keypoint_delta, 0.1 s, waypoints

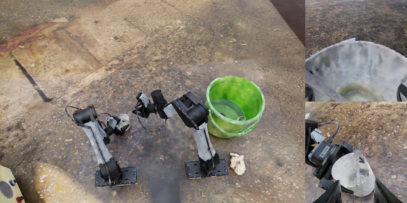R -122 954 517, -90 42 14, 28 30 91, 36. L -218 1084 501, 64 30 71, 74 -1 -67, 88. Camera 1161, -2 86 52, 100 2 0

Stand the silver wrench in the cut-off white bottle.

R518478499500500493500500503 L501500500494499506504499496
